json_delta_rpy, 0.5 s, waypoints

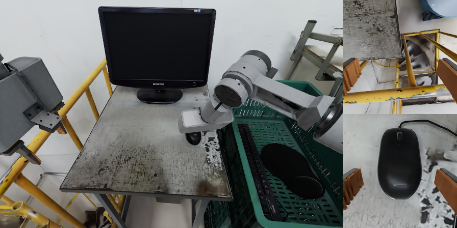R 689 -81 64, 51 8 -86, 16 -99 0, 64. L 502 250 221, 1 0 -100, -99 17 -1, 68. Base. Camera 296 0 482, 75 1 -66, 0 -100 0

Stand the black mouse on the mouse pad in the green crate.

{"right": {"position": {"x": 25.6, "y": 2.6, "z": -41.4}, "grip": 0.93}, "left": {"position": {"x": -0.1, "y": -0.2, "z": 0.0}}}
